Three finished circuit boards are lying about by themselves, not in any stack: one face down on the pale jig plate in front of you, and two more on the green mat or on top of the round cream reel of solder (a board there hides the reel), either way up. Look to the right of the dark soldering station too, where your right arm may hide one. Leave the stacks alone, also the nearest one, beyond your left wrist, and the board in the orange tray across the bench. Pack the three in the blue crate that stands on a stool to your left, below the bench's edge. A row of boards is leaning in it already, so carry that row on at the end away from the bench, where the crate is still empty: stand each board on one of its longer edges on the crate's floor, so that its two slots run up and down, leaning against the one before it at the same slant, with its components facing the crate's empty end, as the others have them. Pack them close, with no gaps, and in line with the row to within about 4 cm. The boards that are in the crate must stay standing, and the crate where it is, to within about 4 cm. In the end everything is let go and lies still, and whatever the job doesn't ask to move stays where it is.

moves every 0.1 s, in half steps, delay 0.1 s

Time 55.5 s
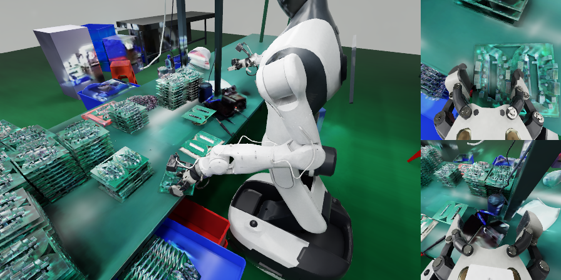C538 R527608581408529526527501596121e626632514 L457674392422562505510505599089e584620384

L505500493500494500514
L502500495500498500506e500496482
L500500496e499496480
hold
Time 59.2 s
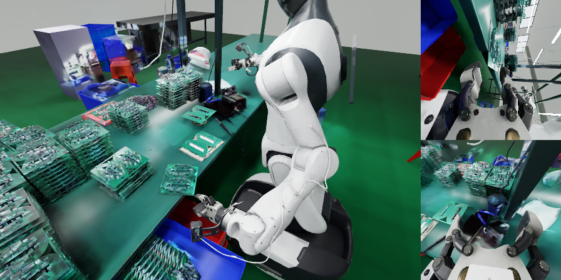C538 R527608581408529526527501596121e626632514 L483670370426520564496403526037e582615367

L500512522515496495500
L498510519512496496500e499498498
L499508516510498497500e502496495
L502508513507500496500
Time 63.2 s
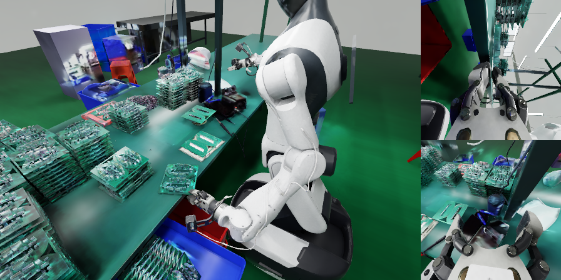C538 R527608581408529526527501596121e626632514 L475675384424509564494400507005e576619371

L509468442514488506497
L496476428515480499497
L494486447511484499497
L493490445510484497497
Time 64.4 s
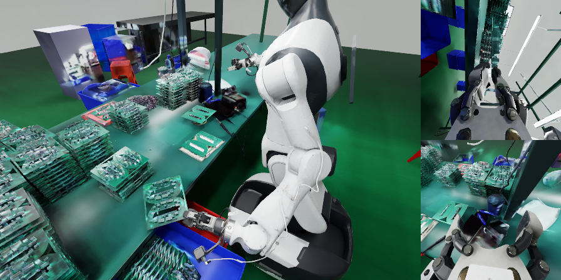C538 R527608581408529526527501596121e626632514 L472665349405497531495403475004e578617368

R496506488506496495500 L491486442513480496497
R490512476513492489500 L489486432515476495497
R490510476511492490500 L492486444512480496497
R492512475511492490500 L493488445513478498497
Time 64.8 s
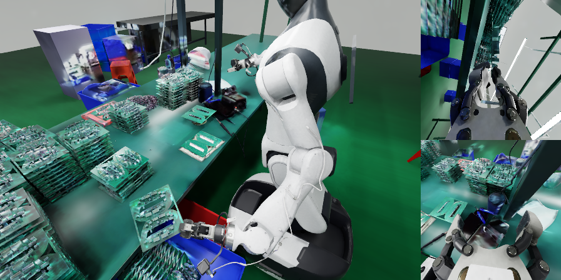C538 R526609579408531525525496597121e627632514 L470663337401499516496407464004e579616368

R490516471513490487500 L491488433518474496497
R492512475511492490500 L492488448513480498497
R489510474513490489500 L493486450513480498497
R487514469516488488500 L493488436520472495497
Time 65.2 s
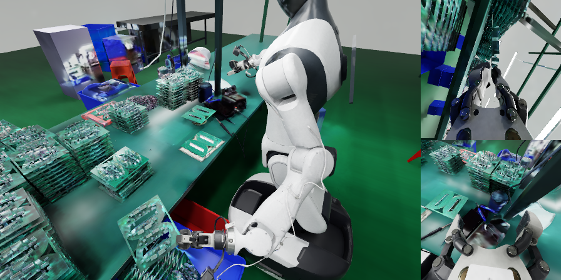C538 R525611574409536522518486597121e629631515 L469662326400501500499411454004e580616369

R483516461518488487500 L493484428520468495497
R484518459518488487500 L494484434520468495497
R481518458518486487500 L497488439520468495497
R480518459518486487500 L498488443520468495497
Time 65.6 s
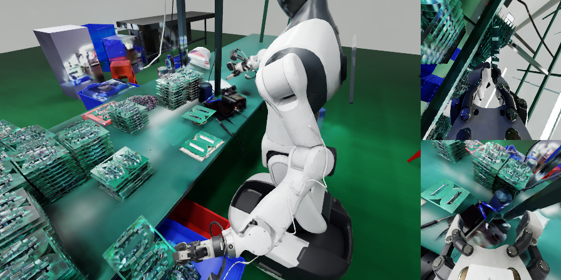C538 R522615567412542520509472596121e630631516 L468661312403509479505419442004e581617371

R477516458520486486500 L500490446520468495497e495514529
R477514458520486486500 L501488453521470497497e492516529
R475514454519488488460 L504490458521468497497
R472516453520488490460 L506490462521468497497
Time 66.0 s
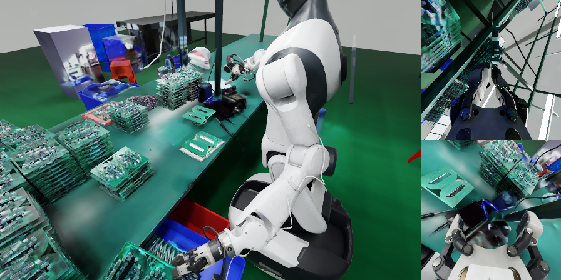C538 R518619560414548519497459591115e630630519 L469661301411520459515428433004e580619376

R469518451520486490460 L506494472521468497497
R469518451522486489460 L509494478520468495497
R465520448522488489460 L511496486521468497497
R464522444522488489467 L513496489521468497497e493506517
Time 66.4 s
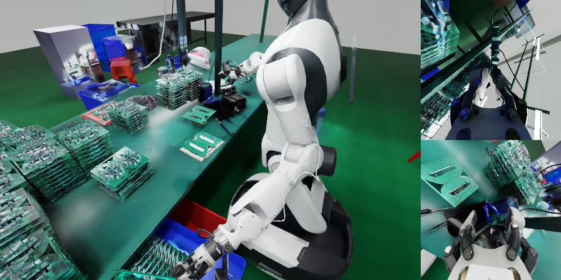C538 R512622551417552520487447583058e629630520 L472662295424532444527437427004e579622381

R463524443521488492482 L514500497521468497497e494506514
R463524443521488492493 L513500505520470495497
R463528438522488491500 L514502515521470494497
R463530438523490493500 L516500519521470497497
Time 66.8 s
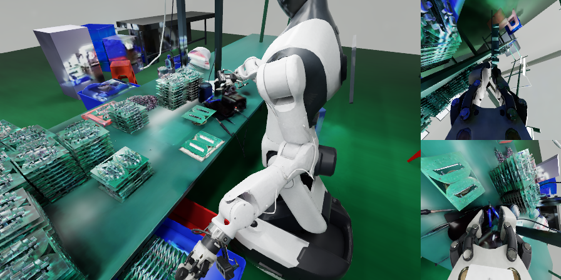C538 R505627541419554523477435573033e625630522 L476664295441546434541446426004e577623385

R477520458512492496500 L508496512512482501497
R479520457512492496500 L509500518513480498497e496502504
R474526452520492495500 L519506524518472496497e492504506
R480524456512492496500 L504500522511484499497
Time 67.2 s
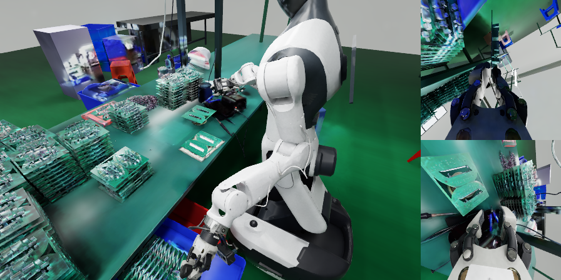C538 R501631534419553525473428564033e622631522 L480665298453554430551452428004e575625389

R483524457512494496500 L505502529511484499497
R480530450520494495500 L520508539517474494497
R484526454513492496500 L508504534513482498497
R486528458512492496500 L504502540513482498497e488504512
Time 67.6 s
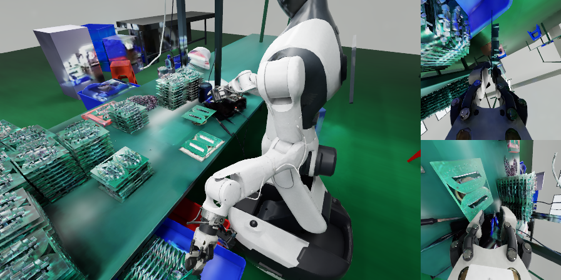C538 R496637523420553528467422553033e618631521 L484667305467564430560457433004e572626393

R483534453519492497500 L519510556518472496497e487504518
R488528457513492496500 L504504545513484498497
R490528458512492496500 L504506545511484499497
R489532456518492496500 L516512555515476495497
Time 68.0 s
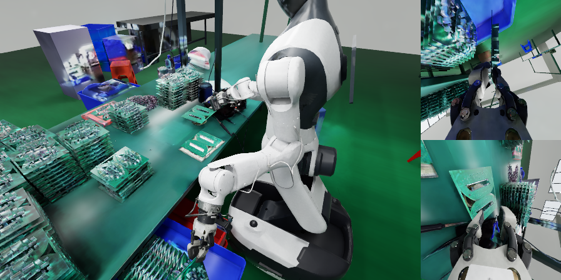C538 R494642516420552529463418544033e616631520 L486669313478571433568462437004e570627395

R492532457513492496500 L506512553514482497497
R495528458513492496500 L500522540509486500497
R495530458516492496500 L506536535508484498497e492502506
R496530460513492496500 L506542535510488497497e496500500
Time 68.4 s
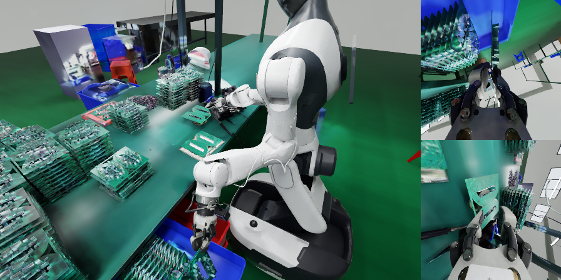C538 R492648508419551531459415532033e613632519 L490673322490577437576464445004e566628400

R497524470510494497500 L503534519506494499497
R497516477508496498500 L504532507504494500497
R499514480505496497500 L502530508
R499512485505496497500 L501524506502496499497
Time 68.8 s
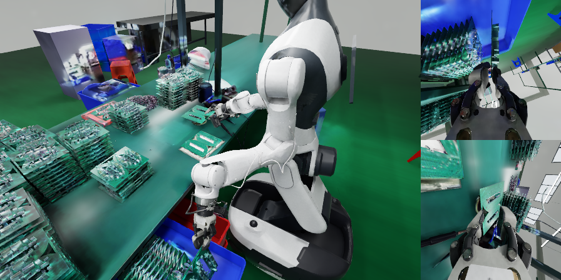C538 R492653502419550531456414524033e612632518 L490680326494579440578466447004e565628401

R498510487506498499500 L501520506
R499508489 L498516505e502500486
R498506492502498499500 L499512503502498499497e505500482
R499506494 L502512499
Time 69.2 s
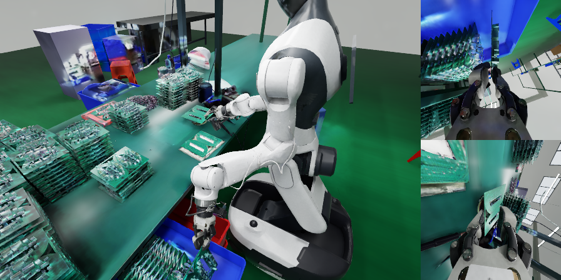C538 R492655500419550532455413521033e611632517 L491683328495580440579466448004e565628401

R498504492504498498500 L500510500
R499504489 L501512502501498502497
R498504492 L499510503
R500504496 L501506502e503500487
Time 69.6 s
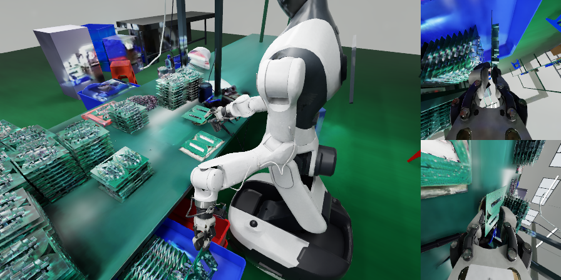C538 R492656498419550532454413519033e610632516 L491686328496580441579466448004e565628399

Le503500487
hold
hold
hold
